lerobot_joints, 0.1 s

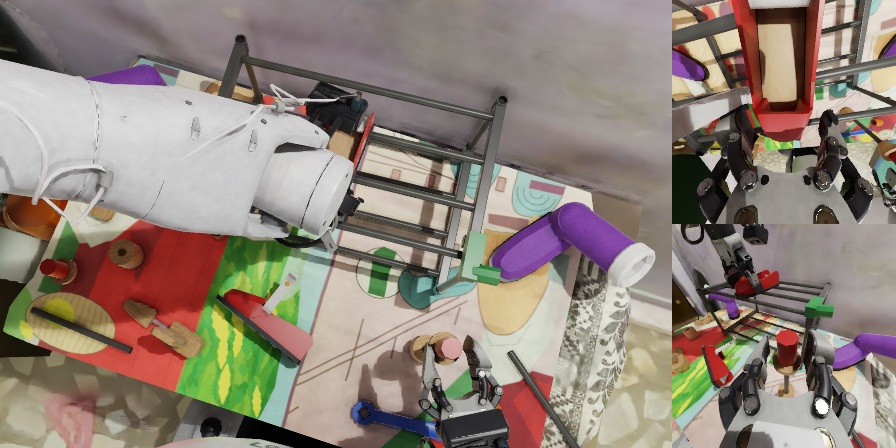R joints -139 -92 96 -127 -100 -31 -23, 268 -143 232, 88 47 0, 47 -88 1, 49. L joints -42 -79 50 -104 -80 36 -14, 415 75 235, 25 -3 -97, -13 -99 0, 87. Camera 221 -5 960, 21 7 -98, 30 -95 0
{"right_j1.pos": -138.7, "right_j2.pos": -91.6, "right_j3.pos": 95.6, "right_j4.pos": -127.2, "right_j5.pos": -100.0, "right_j6.pos": -31.0, "right_j7.pos": -22.8, "right_grip.pos": 41, "left_j1.pos": -41.7, "left_j2.pos": -79.2, "left_j3.pos": 50.2, "left_j4.pos": -104.4, "left_j5.pos": -79.5, "left_j6.pos": 35.7, "left_j7.pos": -13.7, "left_grip.pos": 72}

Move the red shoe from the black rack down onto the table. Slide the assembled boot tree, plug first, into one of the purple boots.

{"right_j1.pos": -138.3, "right_j2.pos": -91.7, "right_j3.pos": 95.4, "right_j4.pos": -127.1, "right_j5.pos": -100.0, "right_j6.pos": -30.9, "right_j7.pos": -22.7, "right_grip.pos": 40, "left_j1.pos": -41.4, "left_j2.pos": -79.3, "left_j3.pos": 50.2, "left_j4.pos": -104.2, "left_j5.pos": -79.5, "left_j6.pos": 35.7, "left_j7.pos": -13.6, "left_grip.pos": 72}
